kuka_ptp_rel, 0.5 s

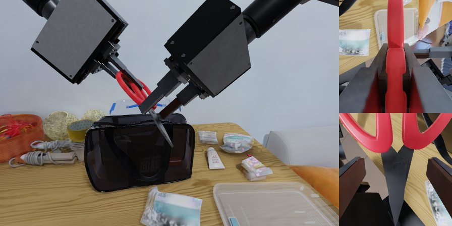R joints 41 80 7 -80 137 63 34, 379 26 286, 1 72 -70, 72 -49 -50, 51. L joints -45 73 -14 -83 -140 72 -83, 426 73 315, 0 -71 -71, 0 -71 71, 6. Torso joints 237. Base. Camera 119 1 389, 92 1 -39, 2 -100 1

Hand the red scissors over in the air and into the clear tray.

R: PTP_REL {A1 -0.17, A2 0.25, A3 -0.23, A4 -0.40, A5 -0.28, A6 -0.68, A7 0.27}
R: GRIP(50.3)
L: GRIP(0.0)
